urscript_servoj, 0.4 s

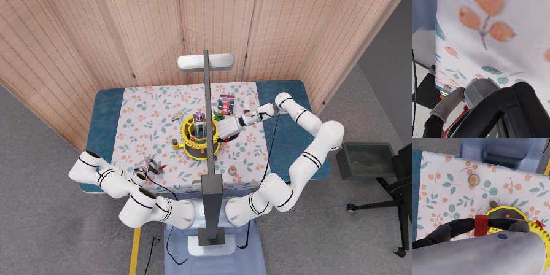R joints 51 -52 53 -82 -14 -62 -100, 317 -100 281, -16 -4 -99, -18 98 -1, 17, tips -7 99 115, -21 114 146, -26 82 95, -39 82 75, -57 86 66. L joints -44 -68 -1 -124 9 64 20, 284 266 49, 5 -76 -65, 83 39 -39, 45, tips 18 90 121, 37 135 141, 39 81 90, 54 82 79, 65 87 60. Camera -183 14 1245, 48 -2 -88, -6 -100 -2
servoj([0.8828, -0.9150, 0.9227, -1.4308, -0.2436, -1.0773, -1.7506]) # right
rq_move(213) # right
set_thumb([-0.007, 0.099, 0.115]) # right
set_index([-0.021, 0.114, 0.146]) # right
set_middle([-0.026, 0.082, 0.095]) # right
set_ring([-0.039, 0.082, 0.075]) # right
set_little([-0.057, 0.086, 0.066]) # right
servoj([-0.7609, -1.1880, -0.0110, -2.1671, 0.1636, 1.1222, 0.3509]) # left
rq_move(142) # left
set_thumb([0.018, 0.090, 0.121]) # left
set_index([0.037, 0.135, 0.141]) # left
set_middle([0.039, 0.081, 0.090]) # left
set_ring([0.054, 0.082, 0.079]) # left
set_little([0.065, 0.087, 0.060]) # left

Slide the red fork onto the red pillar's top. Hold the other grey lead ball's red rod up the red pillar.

rq_move(235) # right
set_thumb([-0.007, 0.099, 0.116]) # right
servoj([-0.8104, -1.2311, -0.0815, -2.1913, 0.0180, 1.1529, 0.3041]) # left
rq_move(167) # left
set_index([0.037, 0.134, 0.141]) # left
